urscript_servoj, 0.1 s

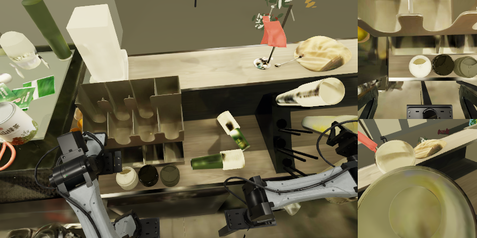R joints -90 68 92 -60 -67 -19, 157 -480 451, 92 -31 -22, -36 -91 -23, 90. L joints 22 62 92 -92 9 19, 189 298 325, 49 2 -87, 1 -100 -2, 98. Camera -101 48 962, 57 -3 -82, -9 -100 -2
servoj([-1.5691, 1.1812, 1.6105, -1.0385, -1.1773, -0.3352]) # right
rq_move(22) # right
servoj([0.3843, 1.0856, 1.6051, -1.6002, 0.1654, 0.3395]) # left
rq_move(0) # left

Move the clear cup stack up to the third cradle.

servoj([-1.5691, 1.1804, 1.6105, -1.0380, -1.1773, -0.3315]) # right
rq_move(81) # right
